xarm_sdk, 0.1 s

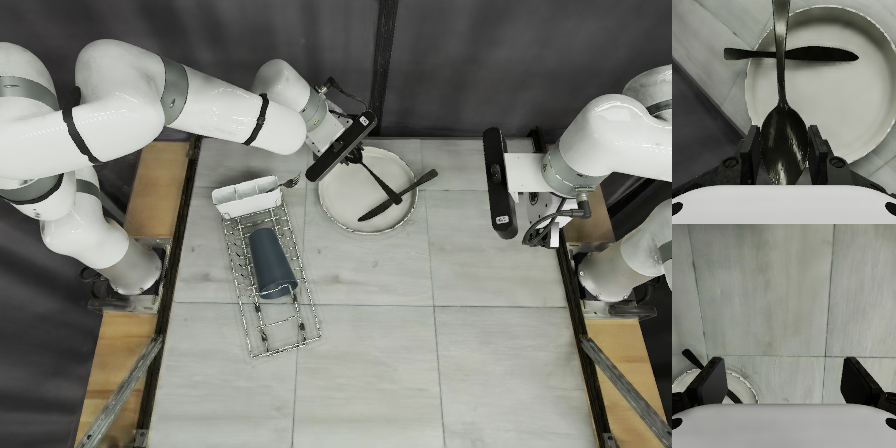R 20 -264 287, 4 -4 -100, -100 0 -4, 89. L 239 46 159, 7 -50 -87, -56 70 -44, 40. Camera -310 73 984, 41 0 -91, 1 -100 0
right.set_servo_cartesian([20.1, -263.7, 286.6, -177.8, -2.6, -90.2])
right.set_gripper_position(850)
left.set_servo_cartesian([238.7, 45.7, 159.0, -152.8, -13.3, -148.1])
left.set_gripper_position(380)

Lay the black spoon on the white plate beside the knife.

left.set_servo_cartesian([255.0, 26.9, 144.1, -158.2, -22.5, -129.5])
left.set_gripper_position(0)
